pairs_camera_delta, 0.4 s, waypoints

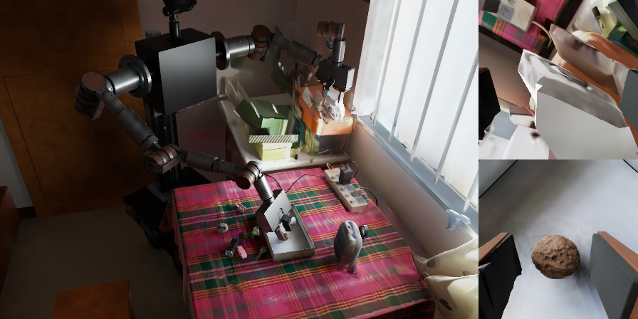R 167 269 1518, 42 84 35, -53 54 -66, 43. L 400 -270 1763, 2 82 58, -69 -41 60, 72. Camera 1117, 0 -83 -56

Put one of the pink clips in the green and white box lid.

R: position x=-1 y=-26 z=-20 rotation rx=-0.1 ry=+0.3 rz=+0.3 grip=-2 | L: position x=+0 y=+0 z=+0
